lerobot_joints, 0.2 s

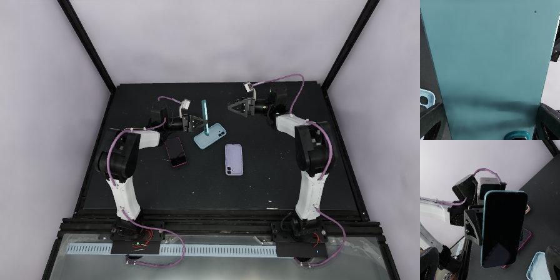R joints 11 118 75 37 -77 39, 436 -57 219, 4 100 -3, 70 -4 -71, 93. L joints -13 112 58 37 65 -34, 406 58 159, 19 -97 -12, -63 -22 75, 71. Camera -156 -1 940, 52 3 -86, 1 -100 -3
{"right_j1.pos": 11.0, "right_j2.pos": 117.7, "right_j3.pos": 74.8, "right_j4.pos": 36.9, "right_j5.pos": -77.3, "right_j6.pos": 39.4, "right_grip.pos": 100, "left_j1.pos": -12.8, "left_j2.pos": 112.3, "left_j3.pos": 58.2, "left_j4.pos": 37.3, "left_j5.pos": 65.2, "left_j6.pos": -33.9, "left_grip.pos": 76}

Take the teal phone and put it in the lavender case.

{"right_j1.pos": 10.3, "right_j2.pos": 119.3, "right_j3.pos": 76.5, "right_j4.pos": 42.5, "right_j5.pos": -80.0, "right_j6.pos": 40.7, "right_grip.pos": 100, "left_j1.pos": -14.5, "left_j2.pos": 115.6, "left_j3.pos": 65.7, "left_j4.pos": 44.8, "left_j5.pos": 71.4, "left_j6.pos": -36.8, "left_grip.pos": 32}
